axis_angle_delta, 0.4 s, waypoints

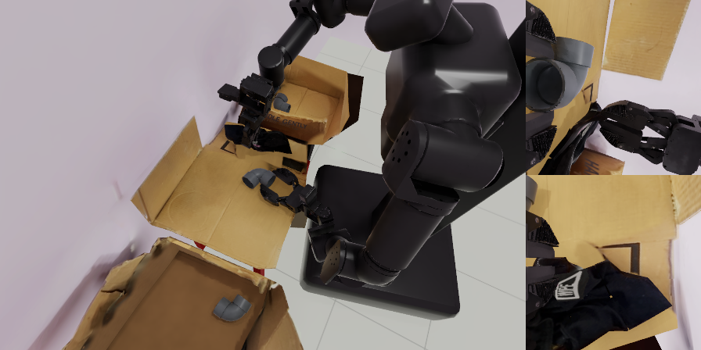R 415 -98 161, 12 6 -99, -30 -95 -9, 9. L 325 16 115, 87 -48 -10, -47 -87 15, 57. Camera 231 543 1031, 11 -51 -86, -98 -21 0

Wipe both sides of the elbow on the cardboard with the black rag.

right position: 0.1 0.4 0.3; rotation: 0.95 -0.28 0.15 0.7; gripper: 0.0
left rotation: -0.74 0.64 0.20 0.3; gripper: 1.6
